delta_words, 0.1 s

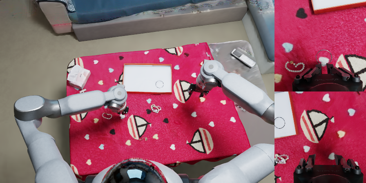R 286 1127 386, 0 100 0, 98 0 -19, 49. L -112 1243 318, 0 100 0, 99 0 -17, 14. Camera 1292, -2 94 34, 100 2 0

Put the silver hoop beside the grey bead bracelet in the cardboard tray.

R right 0 tipaway 0 open 1 L right 10 down 4 away 2 tipaway 0 close 1
